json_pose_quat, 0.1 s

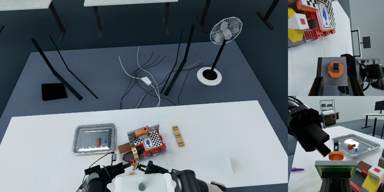R 176 10 178, 41 91 -10, 91 -41 -9, 14. L 187 96 206, 35 -87 -35, -8 -40 91, 36. Camera -96 -14 1426, 57 -3 -82, -8 -100 -2
{"right": {"position": [0.176, 0.010, 0.178], "rotation": [0.388, -0.640, -0.377, -0.545], "gripper": 0.014}, "left": {"position": [0.187, 0.096, 0.206], "rotation": [0.544, 0.819, 0.062, 0.170], "gripper": 0.036}}

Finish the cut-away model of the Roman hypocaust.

{"right": {"gripper": 0.000}, "left": {"position": [0.185, 0.098, 0.206], "rotation": [0.544, 0.820, 0.061, 0.169]}}
